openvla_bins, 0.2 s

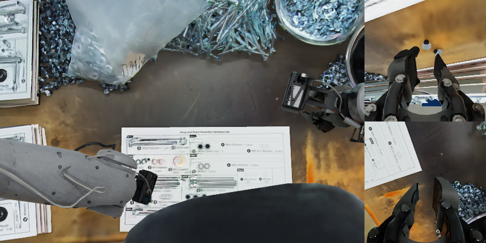R 256 -25 924, -40 3 92, 31 -94 17, 20. L -201 123 998, -31 7 95, -30 94 -17, 20. Camera 1047, 0 -18 -98

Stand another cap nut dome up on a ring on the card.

128 128 128 128 128 128 40 127 128 132 132 114 130 41
